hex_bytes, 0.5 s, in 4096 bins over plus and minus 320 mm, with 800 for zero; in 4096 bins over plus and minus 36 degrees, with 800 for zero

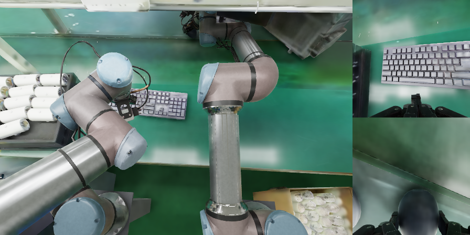R 66 752 893, -22 84 50, -92 0 -40, 61. L -238 595 333, -31 92 25, 94 34 -8, 0. Camera 768, -3 91 40, 100 3 0

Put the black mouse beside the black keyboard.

8D48916458757F78B1C4F800800800800800800FFF
